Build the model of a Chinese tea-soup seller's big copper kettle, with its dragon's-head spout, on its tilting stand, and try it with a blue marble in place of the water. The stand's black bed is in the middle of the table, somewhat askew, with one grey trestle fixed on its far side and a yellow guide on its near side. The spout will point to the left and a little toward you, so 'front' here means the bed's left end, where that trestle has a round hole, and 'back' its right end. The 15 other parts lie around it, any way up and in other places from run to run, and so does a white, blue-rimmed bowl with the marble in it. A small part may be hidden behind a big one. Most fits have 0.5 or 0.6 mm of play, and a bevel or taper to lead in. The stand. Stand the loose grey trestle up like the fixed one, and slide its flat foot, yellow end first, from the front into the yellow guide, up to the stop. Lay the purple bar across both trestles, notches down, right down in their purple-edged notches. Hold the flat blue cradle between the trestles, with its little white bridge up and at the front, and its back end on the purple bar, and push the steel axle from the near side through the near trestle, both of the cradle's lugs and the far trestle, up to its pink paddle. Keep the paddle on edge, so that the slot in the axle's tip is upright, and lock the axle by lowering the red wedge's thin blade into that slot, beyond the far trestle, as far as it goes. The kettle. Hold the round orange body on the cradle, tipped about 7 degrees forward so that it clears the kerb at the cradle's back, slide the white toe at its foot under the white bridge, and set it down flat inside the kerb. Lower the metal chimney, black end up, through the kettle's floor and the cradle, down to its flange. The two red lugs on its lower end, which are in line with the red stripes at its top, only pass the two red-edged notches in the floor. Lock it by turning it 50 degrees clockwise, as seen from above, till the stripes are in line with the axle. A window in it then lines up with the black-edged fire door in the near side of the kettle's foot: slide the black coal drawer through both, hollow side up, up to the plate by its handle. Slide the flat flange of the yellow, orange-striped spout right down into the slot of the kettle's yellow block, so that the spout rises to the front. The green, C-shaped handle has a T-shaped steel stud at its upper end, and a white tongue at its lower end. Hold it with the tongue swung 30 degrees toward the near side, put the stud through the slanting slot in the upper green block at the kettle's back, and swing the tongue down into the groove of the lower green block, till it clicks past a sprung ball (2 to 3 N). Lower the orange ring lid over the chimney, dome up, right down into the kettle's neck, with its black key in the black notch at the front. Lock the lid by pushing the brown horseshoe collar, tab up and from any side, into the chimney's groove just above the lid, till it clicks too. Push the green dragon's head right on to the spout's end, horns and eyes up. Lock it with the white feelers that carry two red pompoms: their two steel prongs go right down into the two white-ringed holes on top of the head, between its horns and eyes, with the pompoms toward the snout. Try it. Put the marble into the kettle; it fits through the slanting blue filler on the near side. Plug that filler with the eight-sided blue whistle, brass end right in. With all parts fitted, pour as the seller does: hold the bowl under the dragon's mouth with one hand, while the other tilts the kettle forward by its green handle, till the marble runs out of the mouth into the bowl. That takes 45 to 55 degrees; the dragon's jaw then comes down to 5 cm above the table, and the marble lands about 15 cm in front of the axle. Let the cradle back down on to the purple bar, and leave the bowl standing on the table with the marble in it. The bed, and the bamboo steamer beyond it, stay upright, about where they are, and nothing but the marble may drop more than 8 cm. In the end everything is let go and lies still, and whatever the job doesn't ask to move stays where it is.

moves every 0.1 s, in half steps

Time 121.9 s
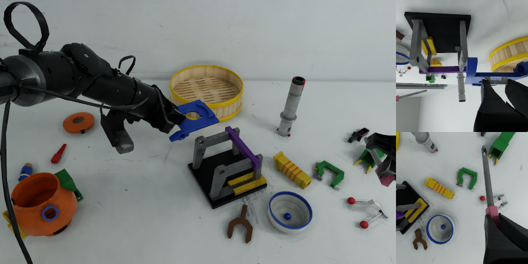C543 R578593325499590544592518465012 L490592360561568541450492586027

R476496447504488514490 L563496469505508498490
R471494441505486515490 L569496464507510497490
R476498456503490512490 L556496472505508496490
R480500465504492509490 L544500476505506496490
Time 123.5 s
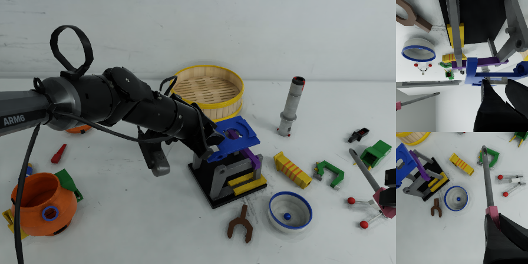C543 R568589308480584550593532483012 L508593348567565537460489591027

R500508500 L504500500
R502508499 L504500500
R503508501 L504500500
R501506502
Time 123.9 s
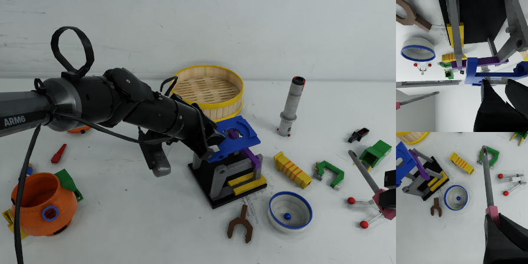C543 R568590308480584550593532483012 L508593348567564538460488591027

R501504502
R502502504
R502502504
R502500504
hold
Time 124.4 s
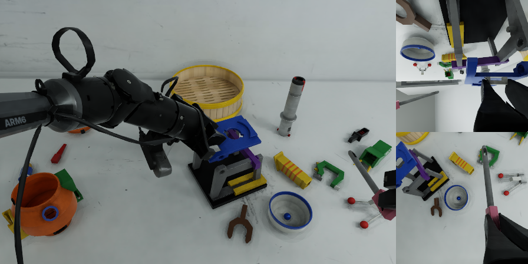C543 R568590308480584550593532482012 L509593348567564538459488591027

hold
hold
L497504499
L496510500
L494512501499498498490
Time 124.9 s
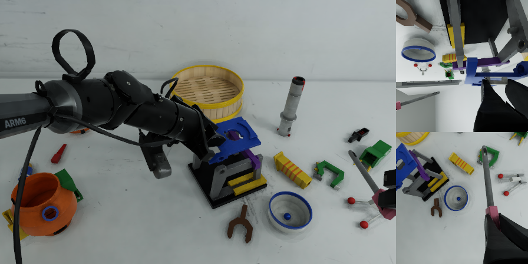C543 R568590308480584550593532482012 L509594348567564538460488591027

L495510502
L495506504
L495502504
L495502504
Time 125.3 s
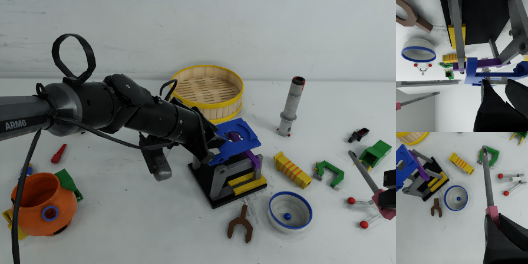C543 R568590308480584550593532482012 L509595348567563538459489591027

L495502504
L495502504
L495502504
L496502502
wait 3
L498510501
L498518501
L501516497
L504512494
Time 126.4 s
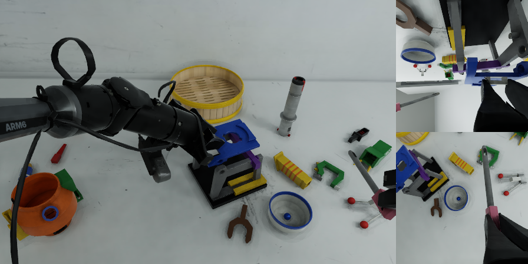C543 R568590308480584550593532482012 L508596348567563539459489590027

L504512498492500497490
L499512503481500493490
L501516502481502491490
L503516503483502492490
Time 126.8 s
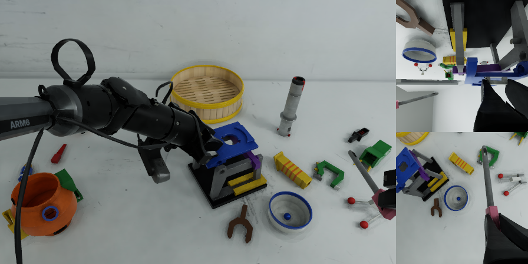C543 R568590308480584550593532482012 L508597348569563535458495591027

L504516500489502494490
L504522498492502497490
L504528498493502499490
L503536497494502501490
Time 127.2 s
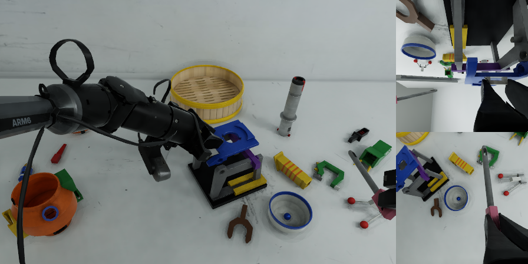C543 R568590308480584550593532482012 L508597349570562535457497590027

L503536497494502501490
L500534496493502503490
L499534494493502503490
L499534494491502504490
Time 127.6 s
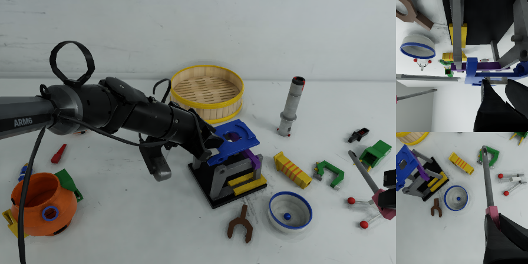C543 R568590308480584550593532482012 L508597350571561535458497591027

L499534494491502504490
L499534494491502504490
L498532492493502503490
L498532492493502503490
L498530492493502503490
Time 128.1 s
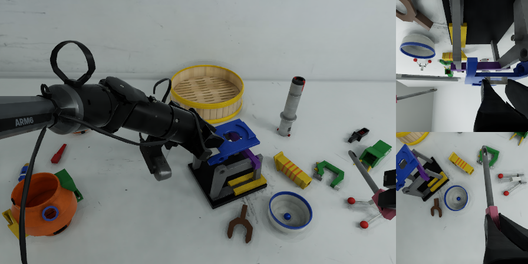C543 R568590308480584550593532482012 L508597350571561535458497591027

L498530492493502503490
L498530492493500503490
L498530492493500503490
L498530492493500503490
L498530492493500503490
L497530493493500503490
L497530493493500503490
L498530492493500503490
L498520492496500506490
L500512491502500508490
L498502492504500509490
L498494492509500509490
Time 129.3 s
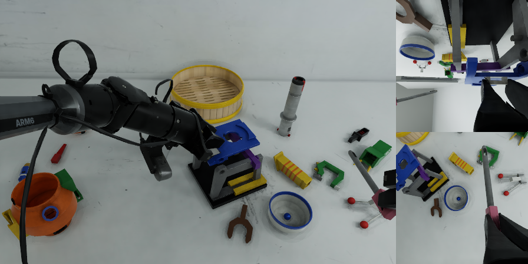C543 R568590308480584550593532482012 L508597350570562536458495591027

L498486492510500508490
L497476493512498508490
L497476493509498505490
L498476496507500501490
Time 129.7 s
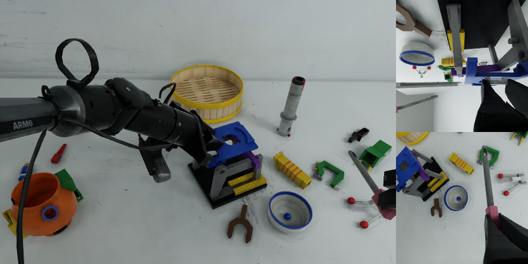C543 R568590308480584550593532482012 L508598349567564537458491590027

L501476497506500499490
L501476497506500499490
L501476497506500499490
L501476497505500498490
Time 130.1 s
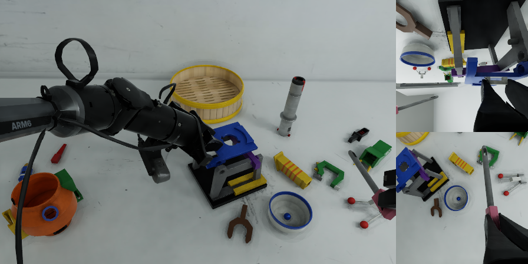C543 R568590308480584550593532482012 L508598348566565537458490590027

L502476499505500498490
L503478503505500498490
L503480503
L503486503
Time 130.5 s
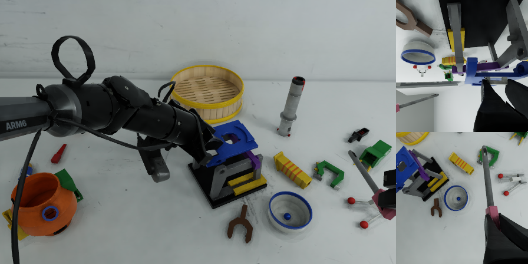C543 R568590308480584550593532482012 L508596348567564538458489590027

L503490503
L502494504
L502496504
L502496504
L501496502
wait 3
L503498501
L503498501
hold
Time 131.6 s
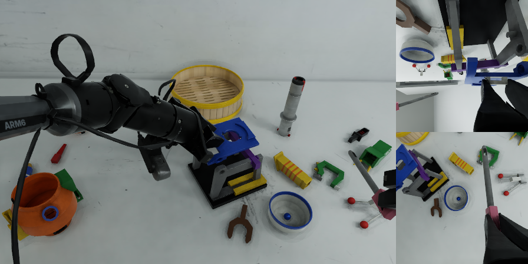C543 R568590308480584550593532482012 L508595348567563539458489590027

hold
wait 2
L502508499
L502516499
L503514497
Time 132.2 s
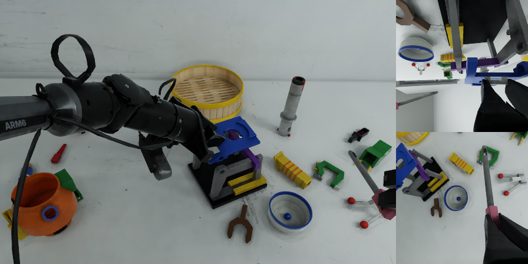C543 R568590308480584550593532482012 L509594349567562540458488590027

L502516490
L498522492488502497490
L496526495480502494490
L495530498477502493490
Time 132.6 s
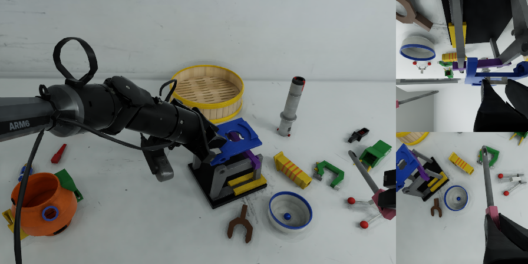C543 R568590308480584550593532482012 L509595348568562538458491590027

L493530499480502494490
L495524498485500496490
L497524499490500498490
L496528500493500499490
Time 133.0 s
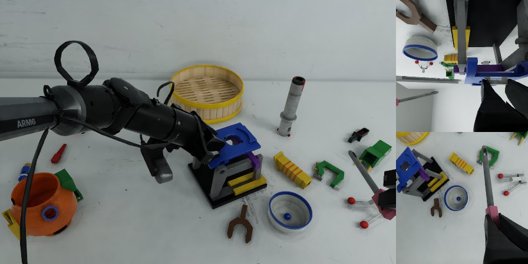C543 R568590308480584550593532482012 L509598348570563534458498591027

L496528500
L495526498
L492522497
L492522497
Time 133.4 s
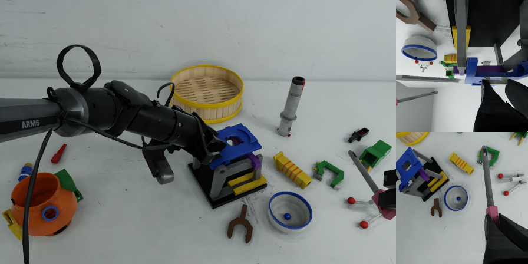C543 R568590308480584550593532482012 L509599349571562534458499591027

L492522497
L492522497495500502490
L492520497
L492518497
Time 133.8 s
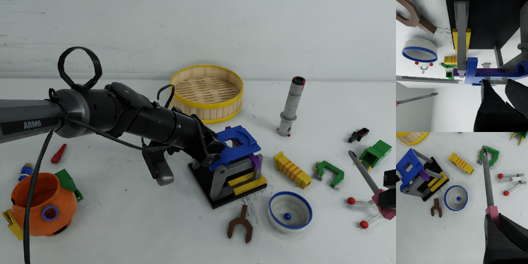C543 R568590308480584550593532482012 L509600349571563533458500591027

L492512497
L495506498
hold
hold
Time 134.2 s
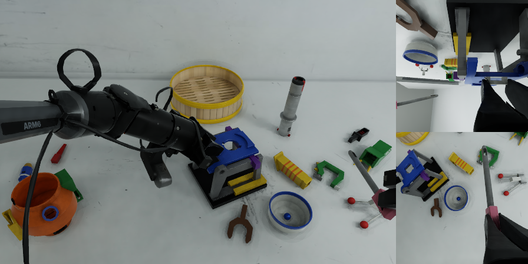C543 R568590308480584550593532482012 L508602348570563532458500591027

hold
L500502500
L499502498
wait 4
R479518488494490492490
R460538474487482482490
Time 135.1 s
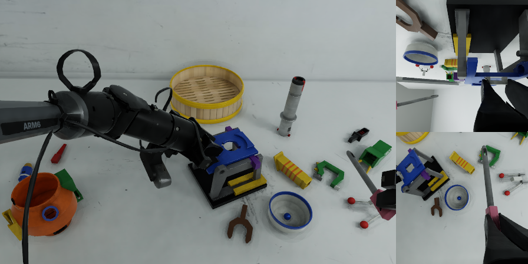C543 R566591308480585549594531484012 L508602348570563532458501591027

R465534476488486483490
R466536474490484478490
R459534473495478474490
R449534475502472471490
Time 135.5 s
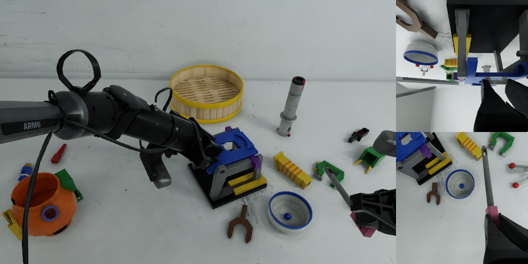C543 R559596304486589542598519494012 L508602348570563532458501591027

R450530481507472468490
R445522490516472473490
R441516496522470477490
R433512502527468483490
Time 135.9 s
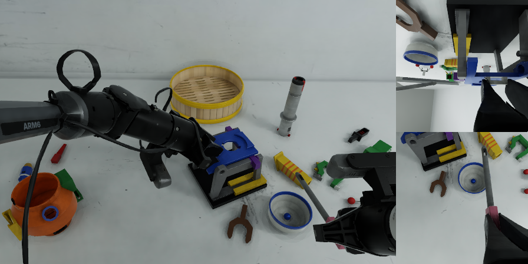C543 R549599302491587548599504512012 L508602348570563532458501591027

R425510504529468487490
R422512503527468492490
R430512501523472496490
R441512501517476499490
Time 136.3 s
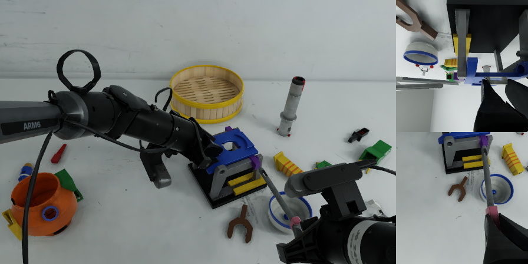C543 R537600303486581557596498526012 L508602348570563532458501591027

R464510499513484499490
R472514497508486498490
R479518497504488498490
R479520497504488498490
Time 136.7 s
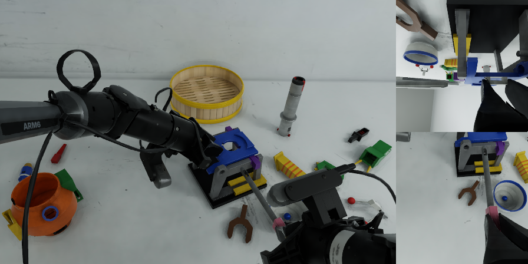C543 R531602303480577560594498534012 L508602348570563532458501591027

R482520495504490498490
R485518496503490497490
R487516495503492497490
R487514495503492497490
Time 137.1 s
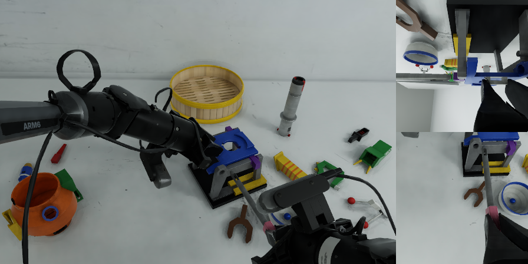C543 R527604303477576560592498538012 L508602348570563532458501591027

R489514494501492497490
R492514497501492497490
R498510496501494497490
R503508497503496497490
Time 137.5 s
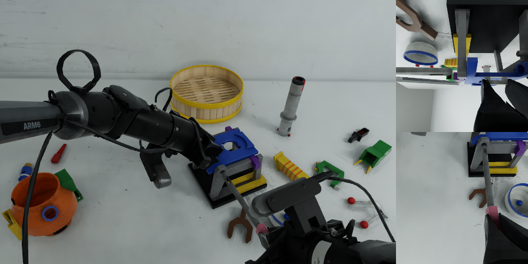C543 R525605303474576559591499541012 L508602348570563532458501591027

R505506496
R507506497
R507506497
R507506497500498496490
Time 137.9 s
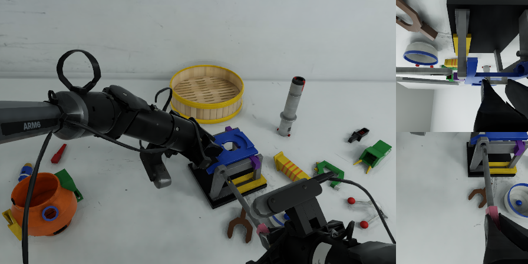C543 R525606303474576560591499541012 L508602348570563532458501591027

R505504496
R504502498
hold
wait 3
R498500505
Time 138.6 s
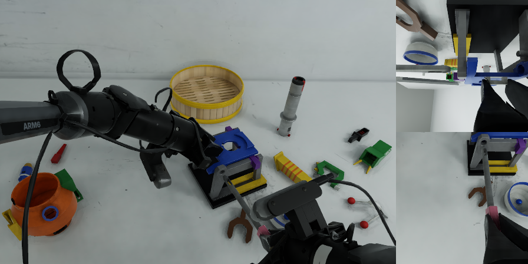C543 R526606302474576560591498541012 L508602348570563532458501591027

R499500512
R498500510
R497498508
R496496506
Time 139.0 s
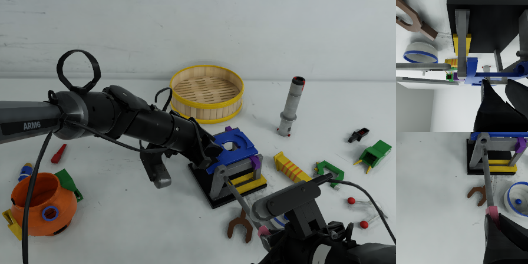C543 R526607303475577559591497542012 L508602348570563532458501591027

R496496506
R496496506
R496496506
R496496506
R495496504
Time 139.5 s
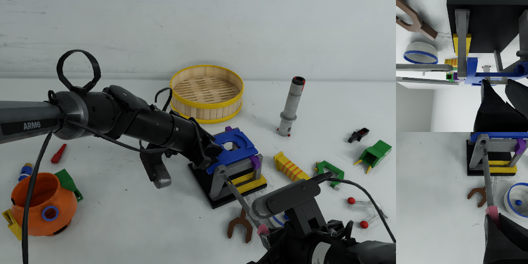C543 R526606303475576559591498542012 L508602348570563532458501591027

R497498503
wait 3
R499500503
R496498506501498502490
R495498509
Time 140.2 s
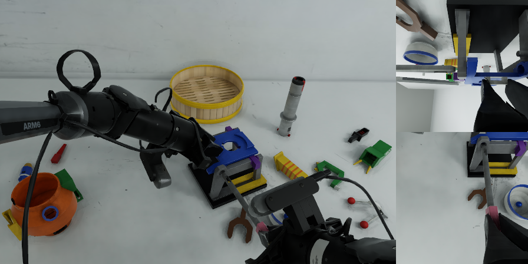C543 R525606304474576560591498542012 L508602348570563532458501591027

R494500511
R494500511
R494500511
R496500506
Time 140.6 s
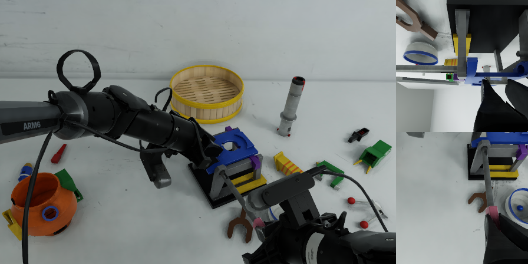C543 R524606306474576560591498542012 L508602348570563532458501591027

hold
hold
hold
R497500503498500501507
R495498509
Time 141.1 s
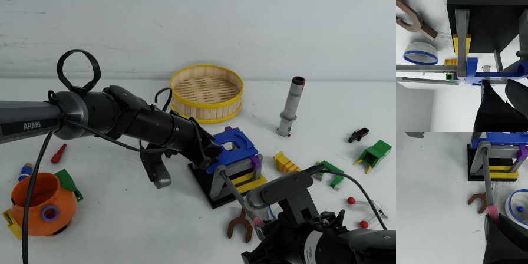C543 R524606307474576560590498543012 L508602348570563532458501591027

R493498510
R493500510
R494500507
R494500507
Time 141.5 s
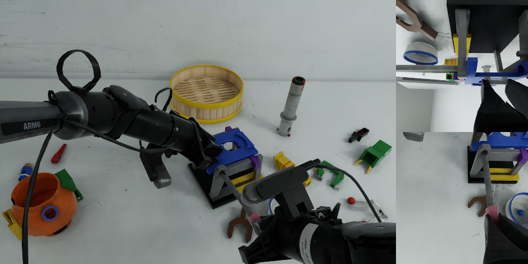C543 R524606308474576559590498543012 L508602348570563532458501591027

R494500507
R494500505
R495500502
hold
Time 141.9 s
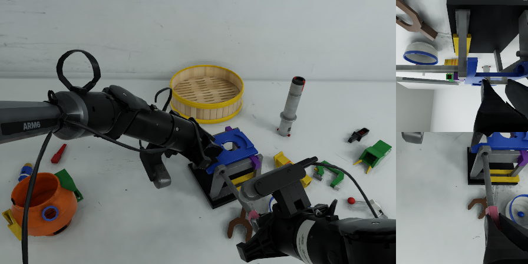C543 R523606309474576559590498543012 L508602348570563532458501591027

hold
hold
R493500510
R489498518
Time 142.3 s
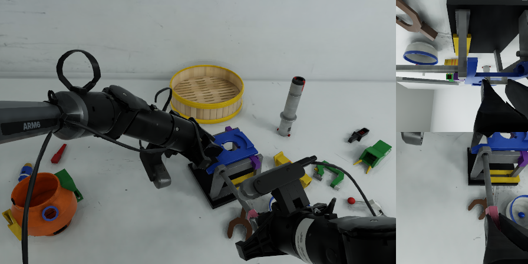C543 R523606310474576559591498542012 L508602348570563532458501591027

R486498526
R486500528
R486500528
R486500526
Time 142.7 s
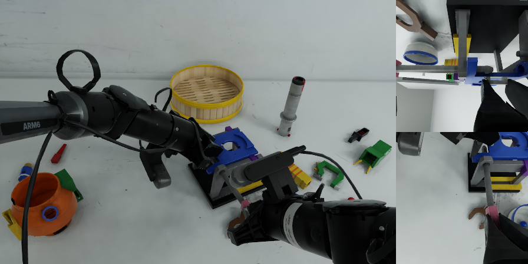C543 R520606315474576559591498542012 L508602348570563532458501591027

R486498526
R485498529
R486500526
R488500521
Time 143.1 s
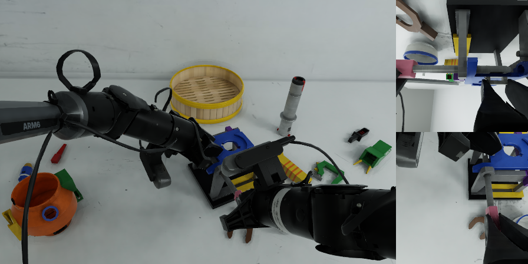C543 R518606320474576559591498542012 L508602348570563532458501591027

R490500518
R493500510
R494500507
R494500507
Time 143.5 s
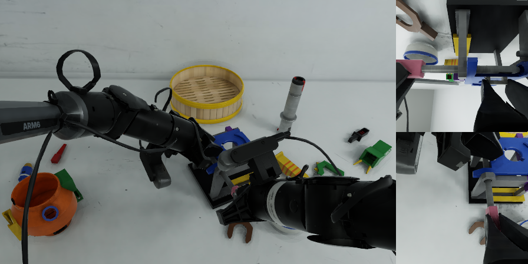C543 R517606322474576559591498542012 L508602348570563532458501591027

R495498509
R495500509
R493500508
R493500508
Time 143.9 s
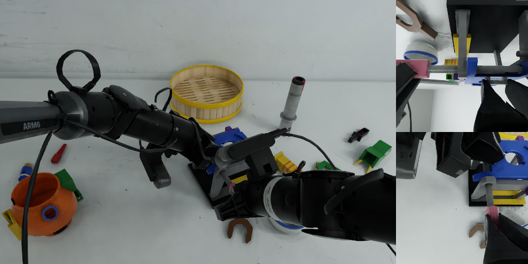C543 R516606324474576559591498542012 L508602348570563532458501591027

R495500504
hold
hold
hold
R497500503
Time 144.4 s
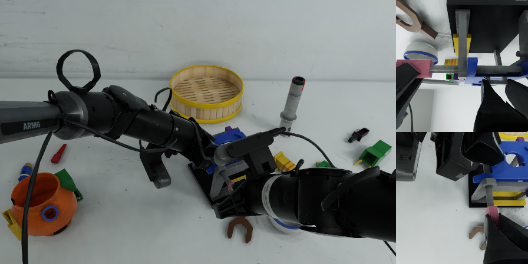C543 R516606324474576559591498542012 L508602348570563532458501591027

R494500507
R493498510
R493498510
R493500510
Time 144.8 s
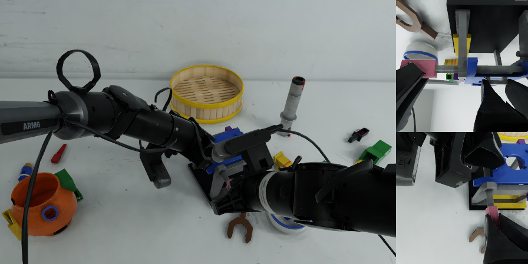C543 R515606326474577559591498542012 L508602348570563532458500591027

R493500510
R496500506
hold
hold
